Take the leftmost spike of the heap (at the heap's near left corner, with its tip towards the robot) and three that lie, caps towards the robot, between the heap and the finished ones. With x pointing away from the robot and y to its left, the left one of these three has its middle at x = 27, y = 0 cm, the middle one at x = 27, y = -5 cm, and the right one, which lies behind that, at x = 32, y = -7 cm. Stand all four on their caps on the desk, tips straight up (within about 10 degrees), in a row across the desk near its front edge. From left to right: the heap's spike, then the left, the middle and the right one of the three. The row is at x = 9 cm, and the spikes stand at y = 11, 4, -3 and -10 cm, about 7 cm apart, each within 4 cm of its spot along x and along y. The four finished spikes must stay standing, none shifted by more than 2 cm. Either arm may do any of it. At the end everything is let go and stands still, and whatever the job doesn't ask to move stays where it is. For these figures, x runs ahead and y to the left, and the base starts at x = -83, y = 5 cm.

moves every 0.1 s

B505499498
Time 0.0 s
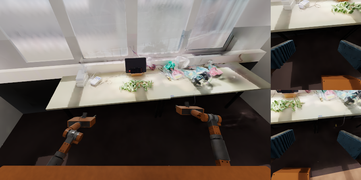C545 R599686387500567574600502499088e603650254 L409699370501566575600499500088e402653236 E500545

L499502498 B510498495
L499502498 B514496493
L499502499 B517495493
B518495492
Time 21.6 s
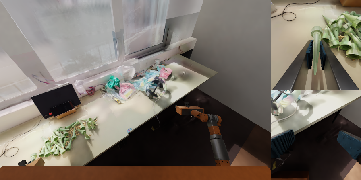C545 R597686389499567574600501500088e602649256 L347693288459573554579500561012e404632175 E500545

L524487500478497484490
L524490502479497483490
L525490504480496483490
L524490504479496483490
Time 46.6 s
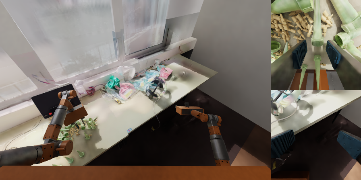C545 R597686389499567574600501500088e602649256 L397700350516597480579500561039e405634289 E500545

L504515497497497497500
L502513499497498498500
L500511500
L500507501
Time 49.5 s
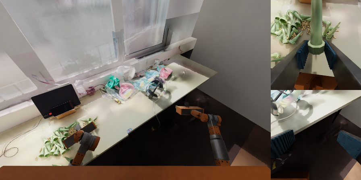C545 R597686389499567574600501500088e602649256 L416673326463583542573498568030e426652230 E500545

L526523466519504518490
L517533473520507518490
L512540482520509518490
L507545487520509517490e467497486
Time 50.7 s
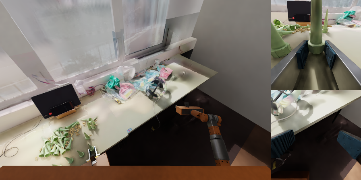C545 R597686389499567574600501500088e602649256 L426705312452514587588499548030e407651213 E500545

hold
L500502500
L500504500
L500504501
L500504500
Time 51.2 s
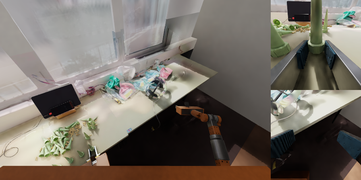C545 R597686389499567574600501500088e602649256 L426706313453514587588499548030e408651213 E500545

L500504500
L500504500
L500500500
L500500500
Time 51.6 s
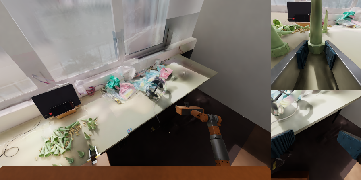C545 R597686389499567574600501500088e602649256 L426706313453513587588499548030e408651214 E500545

hold
hold
L500500500500500500514
L500499500500500500514
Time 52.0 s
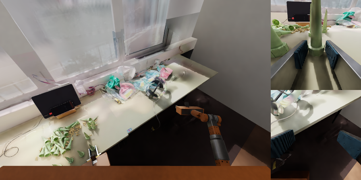C545 R597686389499567574600501500088e602649256 L427706313453513587588498548039e408651214 E500545

L500500500500500500508
hold
hold
hold
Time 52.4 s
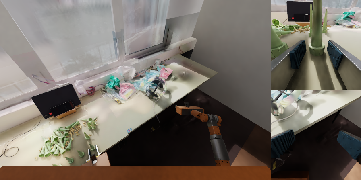C545 R597686389499567574600501500088e602649256 L427706313453513587588498548043e408651214 E500545

L500495498498500500517
L501491498497500499517
L503481495494500496508
L504473492490500495500
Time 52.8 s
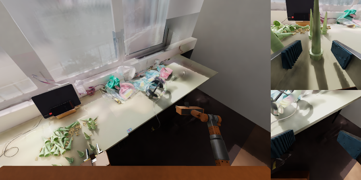C545 R597686389499567574600501500088e602649256 L427699313453522586588499548060e406649208 E500545

L504465489487500493500
L505459488485500492500
L504462489488499493500
L504470490490499494500
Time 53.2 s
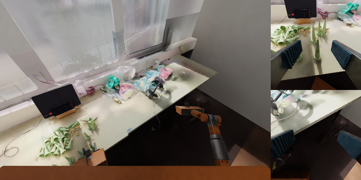C545 R597686389499567574600501500088e602649256 L429684308456543579588500548060e405645196 E500545

L503479495493500495500
L502487497495500497500
L501494498
hold
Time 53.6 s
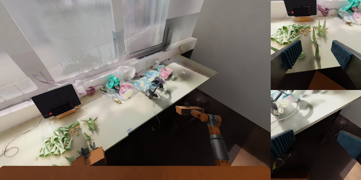C545 R597686389499567574600501500088e602649256 L429678307458549576587500548060e408644193 E500545

hold
hold
hold
hold
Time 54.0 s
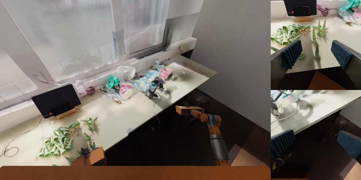C545 R597686389499567574600501500088e602649256 L429678307458549576587500548060e408644193 E500545

hold
hold
hold
hold
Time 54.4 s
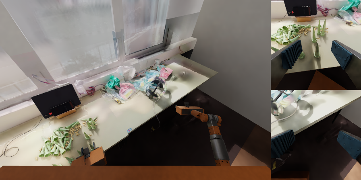C545 R597686389499567574600501500088e602649256 L429678307458549576587500548060e408644193 E500545

hold
hold
hold
hold
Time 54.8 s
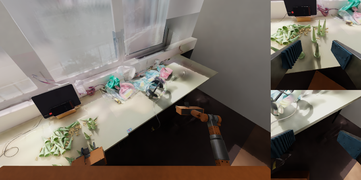C545 R597686389499567574600501500088e602649256 L429678307458549576587500548060e408644193 E500545

done
